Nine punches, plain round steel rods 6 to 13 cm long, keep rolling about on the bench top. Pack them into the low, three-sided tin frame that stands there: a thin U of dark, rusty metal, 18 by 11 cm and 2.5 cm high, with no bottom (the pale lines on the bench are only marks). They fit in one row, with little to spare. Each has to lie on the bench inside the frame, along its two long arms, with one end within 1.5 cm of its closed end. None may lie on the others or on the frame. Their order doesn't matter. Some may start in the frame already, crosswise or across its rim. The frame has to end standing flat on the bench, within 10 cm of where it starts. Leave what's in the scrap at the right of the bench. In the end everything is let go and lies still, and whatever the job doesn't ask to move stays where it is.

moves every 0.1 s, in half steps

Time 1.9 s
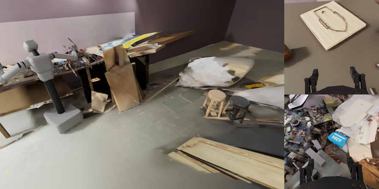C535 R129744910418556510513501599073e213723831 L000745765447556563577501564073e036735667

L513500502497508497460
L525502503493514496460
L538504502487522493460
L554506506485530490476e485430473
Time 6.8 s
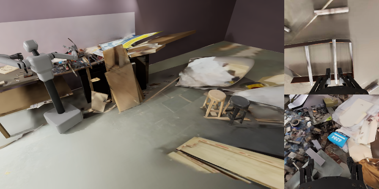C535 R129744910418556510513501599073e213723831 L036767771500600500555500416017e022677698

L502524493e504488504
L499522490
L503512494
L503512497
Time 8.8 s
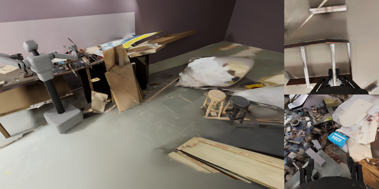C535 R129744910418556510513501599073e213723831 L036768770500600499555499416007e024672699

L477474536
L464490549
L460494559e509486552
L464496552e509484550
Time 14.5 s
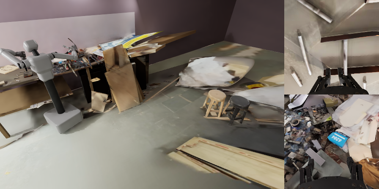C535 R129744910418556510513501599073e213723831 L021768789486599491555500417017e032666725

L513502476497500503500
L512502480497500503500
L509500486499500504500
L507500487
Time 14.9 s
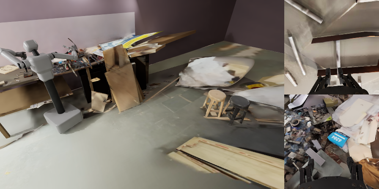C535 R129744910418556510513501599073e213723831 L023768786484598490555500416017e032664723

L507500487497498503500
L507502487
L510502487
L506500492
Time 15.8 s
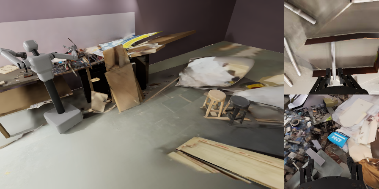C535 R129744910418556510513501599073e213723831 L025769783482598488556500417017e032664723

L504528501
L501522501
L500518500
L497516500
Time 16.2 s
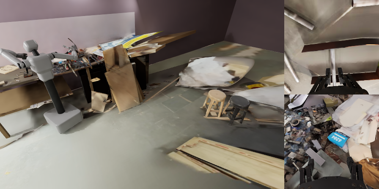C535 R129744910418556510513501599073e213723831 L026774784482598488556500417017e031667725

L496516499e487520496
L496516499e486522494
L501516499
L500508500
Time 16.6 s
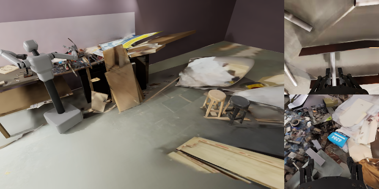C535 R129744910418556510513501599073e213723831 L025777783482598488555500417017e029670725

hold
hold
hold
hold
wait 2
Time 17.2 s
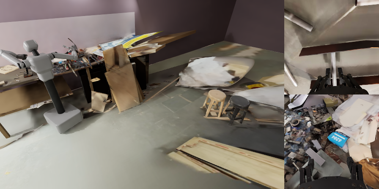C535 R129744910418556510513501599073e213723831 L025777783482598488556500417017e029670725

L500500500500502500482
L500500500500502500482
L500500500500502500492
L500500500500500500492
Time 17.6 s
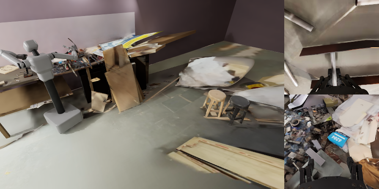C535 R129744910418556510513501599073e213723831 L025777783482598488555500417008e029670724

L500500500500500500492
L500470500
L500440500
L500450500503508500492
L500476497503516500492
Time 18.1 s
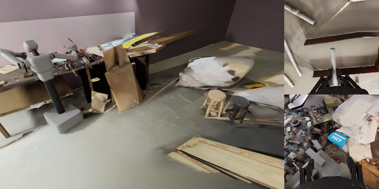C535 R129744910418556510513501599073e213723831 L024769783482598489553500415008e031666722

L503492489501526496492
L503494486501534496492
L502498484501536496492
L503500486500536494492
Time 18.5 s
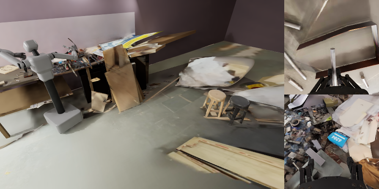C535 R129744910418556510513501599073e213723831 L025768781483598495529500404008e030664715

L502500484500536494492
L502498484500536494492
L502500484500534494492
L503500486499534496492
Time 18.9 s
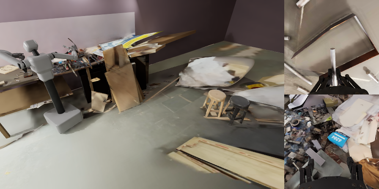C535 R129744910418556510513501599073e213723831 L025768778486599499502500400008e029663708

L503500486499536496492
L503500486500536494492e486516463
L502500484500534494492e486520463
L506502486499534493492
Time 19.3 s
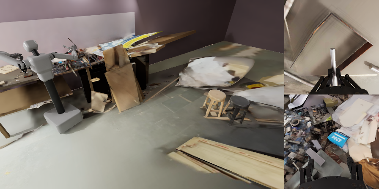C535 R129744910418556510513501599073e213723831 L026768775490599502475499403008e028665702

L506504486497536494492
L504506487499536496492
L503506486497536494492
L504506485497534494492e488522479
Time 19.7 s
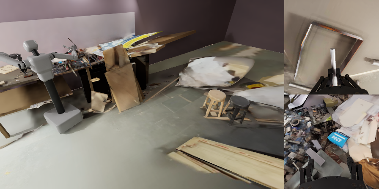C535 R129744910418556510513501599073e213723831 L026769773494600502450499414008e027667698

L502506487499534496492e488526479
L504508487497536494492
L504504493497520497492
L500502494497518497492
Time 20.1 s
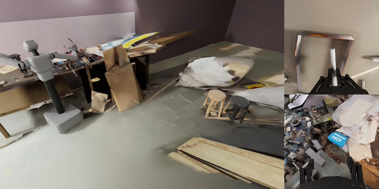C535 R129744910418556510513501599073e213723831 L027770770497600501433499426008e025671695

L500504492497530497492
L500504489497534497492
L503502489496536496492e489524489
L501500496497520497492e492520491
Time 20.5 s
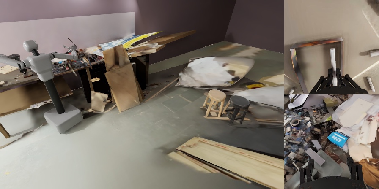C535 R129744910418556510513501599073e213723831 L027770768499600499417499444008e024673694

hold
hold
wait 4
L499514499
L499524499
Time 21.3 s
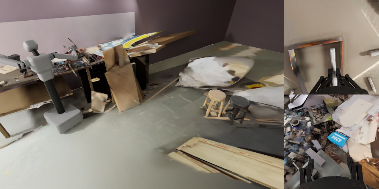C535 R129744910418556510513501599073e213723831 L027772768499600499416498445009e023675694

L500526500
L501522499
L503518497
L503516497
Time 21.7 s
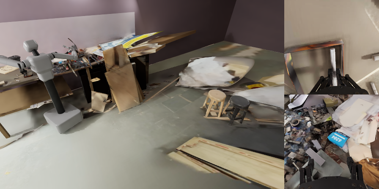C535 R129744910418556510513501599073e213723831 L027776768499600499417499445009e022677695

L504516496
L504512496
L504510496e496514493
L504510499e494516494
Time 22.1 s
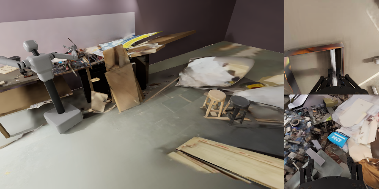C535 R129744910418556510513501599073e213723831 L027778767499600499417498445009e022679694

L504506499
L503502500
hold
hold
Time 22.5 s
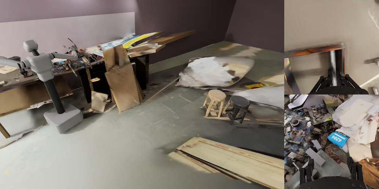C535 R129744910418556510513501599073e213723831 L027779767499600499417499445009e021680694

L503502500500502500514
L503502500500502500511
L503500500500500500508
hold
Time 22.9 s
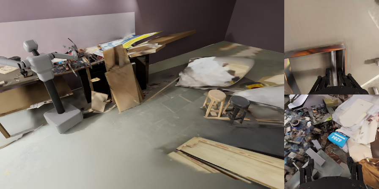C535 R129744910418556510513501599073e213723831 L027779767499600499416499445018e021680694

hold
hold
L500472500
L500446500
L489450508501508501500
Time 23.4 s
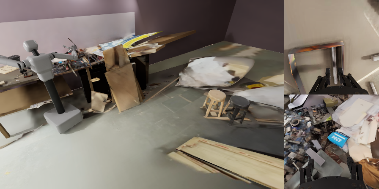C535 R129744910418556510513501599073e213723831 L028773767500600498416499446018e022677693

L481464515501516501500
L471480528503526500500
L466488536503534500500
L466498536499534499500e488524531
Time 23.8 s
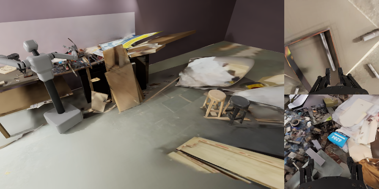C535 R129744910418556510513501599073e213723831 L023769772498600499407498463018e022678695

L467500538499534499500e508474551
L467500538500534497500
L459496532497538500500e530436565
L451496533496544501500e520464561
